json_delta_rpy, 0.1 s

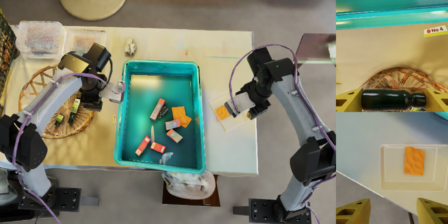R 325 -252 154, -13 18 -97, 85 53 -1, 43. L 341 244 137, 0 -2 -100, -100 5 0, 57. Camera -7 -13 1116, 30 2 -95, 6 -100 0

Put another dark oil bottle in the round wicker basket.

{"left": {"position": {"x": 0.6, "y": 14.7, "z": 2.0}, "rotation": {"roll": 0.1, "pitch": 0.0, "yaw": -0.8}, "grip": 0.58}}
